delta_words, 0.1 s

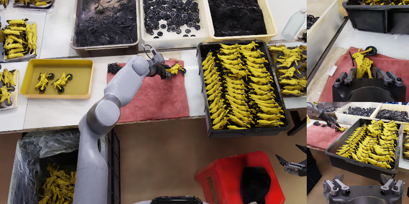R 469 938 283, -33 59 74, 91 0 41, 90. L 71 1117 758, 54 74 41, 42 19 -89, 39. Camera 1145, -2 89 46, 100 2 0

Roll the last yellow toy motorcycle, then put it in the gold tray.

L up 2 away 2 tipaway 0 close 39
